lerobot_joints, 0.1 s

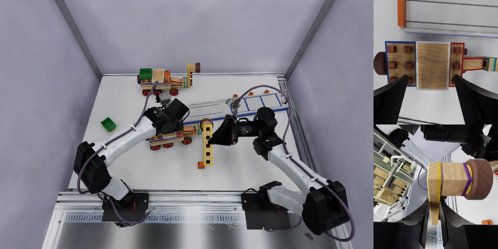R joints 21 61 37 23 -71 43, 169 -59 279, -3 100 0, 72 2 -70, 16. L joints -44 87 75 -54 -32 -49, 286 120 170, 62 14 -77, 22 -98 0, 79. Camera -173 15 960, 51 2 -86, 1 -100 -2
{"right_j1.pos": 20.6, "right_j2.pos": 61.1, "right_j3.pos": 36.8, "right_j4.pos": 22.6, "right_j5.pos": -70.8, "right_j6.pos": 43.1, "right_grip.pos": 19, "left_j1.pos": -44.5, "left_j2.pos": 87.3, "left_j3.pos": 75.4, "left_j4.pos": -54.3, "left_j5.pos": -32.4, "left_j6.pos": -49.5, "left_grip.pos": 94}

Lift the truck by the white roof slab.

{"right_j1.pos": 20.6, "right_j2.pos": 61.1, "right_j3.pos": 36.8, "right_j4.pos": 22.6, "right_j5.pos": -70.8, "right_j6.pos": 43.1, "right_grip.pos": 0, "left_j1.pos": -43.4, "left_j2.pos": 88.0, "left_j3.pos": 72.9, "left_j4.pos": -49.6, "left_j5.pos": -32.0, "left_j6.pos": -48.3, "left_grip.pos": 94}
